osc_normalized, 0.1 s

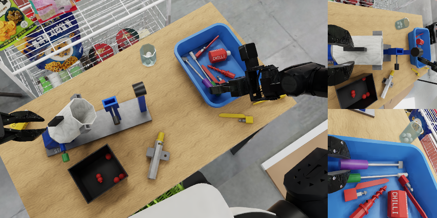R 406 -394 46, 54 31 -78, -10 -90 -42, 22. L 555 144 209, -17 -70 -69, -97 24 -1, 26. Camera 137 6 1077, 28 -19 -94, -57 -82 0

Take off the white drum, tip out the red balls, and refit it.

[0.000, 0.000, 0.000, 0.000, 0.000, 0.000, 1.00, 0.000, 0.000, 0.000, 0.000, 0.000, 0.000, 0.40]
